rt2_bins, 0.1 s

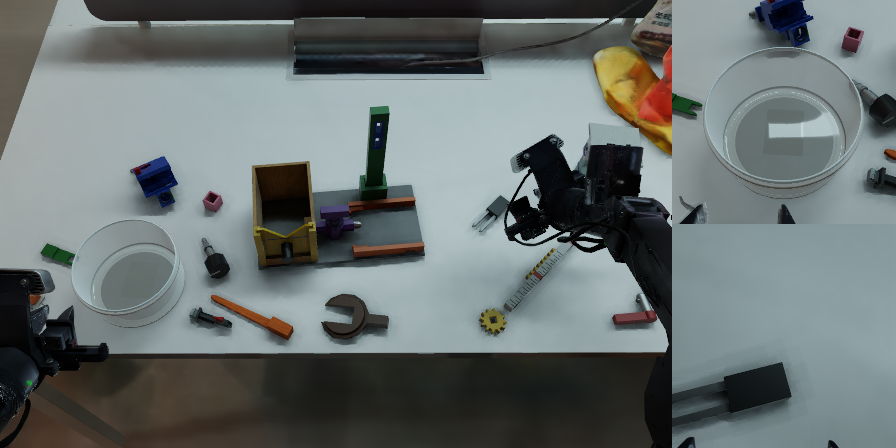R 515 -261 79, 59 33 -74, 53 -85 4, 47. L 240 338 205, 82 5 -58, 6 -100 0, 25. Camera -4 -5 852, 51 4 -86, 6 -100 0

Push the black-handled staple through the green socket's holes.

0 128 126 128 129 130 134 116 128 128 128 128 128 128 182
